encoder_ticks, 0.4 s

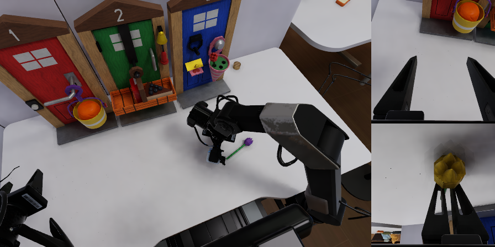R joints 38 123 -80 40 -21 -109, 336 -152 15, 33 -24 -91, 57 82 0, 5. L joints 0 66 -64 28 2 -8, 268 340 266, 86 3 -51, 9 -99 11, 58. Camera 66 70 677, 46 -16 -88, -34 -94 0
2475,3442,1135,2501,1810,803,5,2050,2796,1317,2369,2069,1962,58

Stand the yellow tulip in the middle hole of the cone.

2427,3392,1002,2642,1882,847,0,2050,2796,1317,2369,2069,1962,59
